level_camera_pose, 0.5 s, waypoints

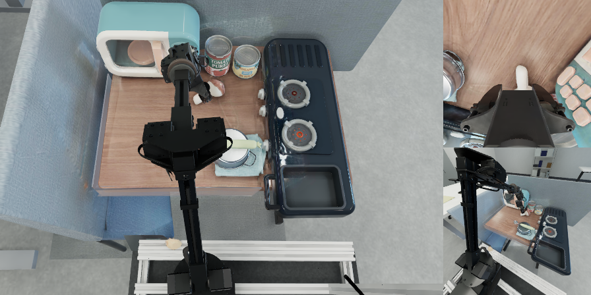R -10 668 422, 21 97 12, -49 -1 87, 45. Camera 732, 5 92 38, 100 -5 0
R497667356521597512451499587045

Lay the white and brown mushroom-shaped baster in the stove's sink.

R495669357521597514447499585046
